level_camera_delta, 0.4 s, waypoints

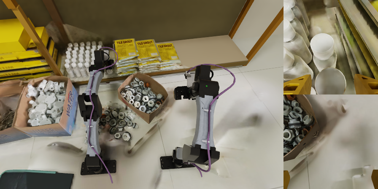R 237 658 445, -4 87 49, 100 1 7, 93. L -247 776 803, 6 55 83, 100 0 -7, 47. Camera 968, 0 83 56, 100 0 0

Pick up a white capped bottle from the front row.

L500501500499500500495
